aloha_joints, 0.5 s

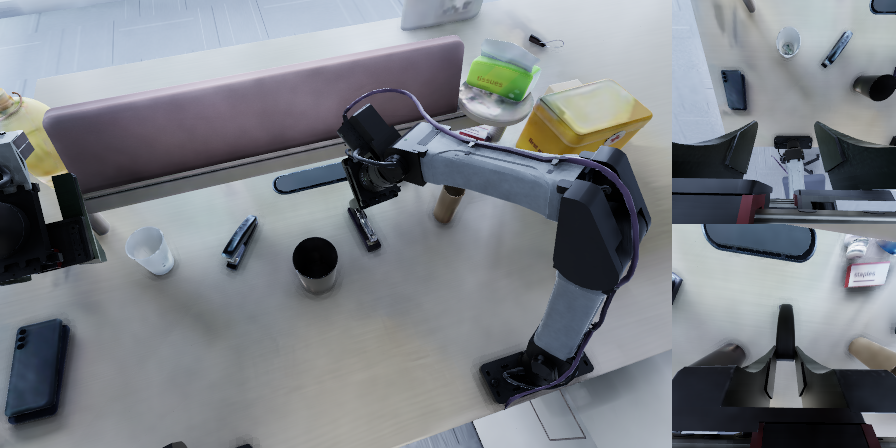R joints 30 107 84 -38 12 20, 388 -109 114, 52 6 -85, 12 -99 0, 27. L joints 10 85 111 -88 5 9, 272 351 324, 48 0 -88, 0 -100 0, 87. Camera -24 80 747, 50 -15 -85, -29 -96 0
[0.181, 1.478, 1.940, -1.533, 0.087, 0.158, 1.00, 0.529, 1.869, 1.473, -0.666, 0.210, 0.352, 0.31]

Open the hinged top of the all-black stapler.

[0.181, 1.478, 1.940, -1.533, 0.087, 0.158, 1.00, 0.528, 1.864, 1.467, -0.656, 0.215, 0.350, 0.84]
